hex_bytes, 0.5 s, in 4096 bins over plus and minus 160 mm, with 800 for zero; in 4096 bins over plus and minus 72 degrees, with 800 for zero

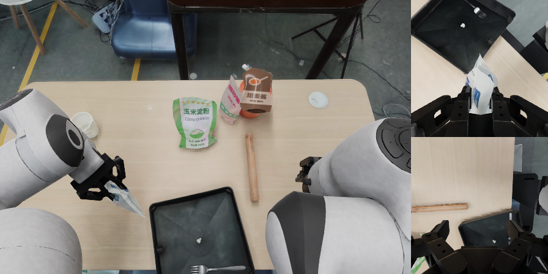R 202 562 91, 1 100 0, -4 0 -100, 85. L -241 684 136, 30 90 -32, -67 -4 -74, 21. Camera 882, -1 92 39, 100 1 0

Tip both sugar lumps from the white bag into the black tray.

80080080080080080000264885B9BE7975FC863C1B
